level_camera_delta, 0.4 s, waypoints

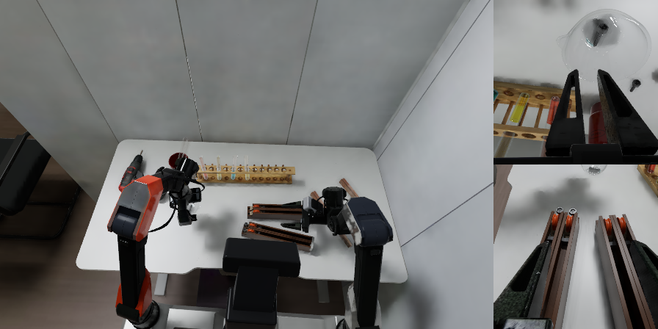R 147 928 410, -96 24 12, 12 -1 99, 64. L -199 957 476, 6 98 19, -99 8 -11, 15. Camera 1042, 1 83 56, 100 -1 0

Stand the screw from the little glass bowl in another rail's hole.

R500500500500500500501 L490517506501506509501
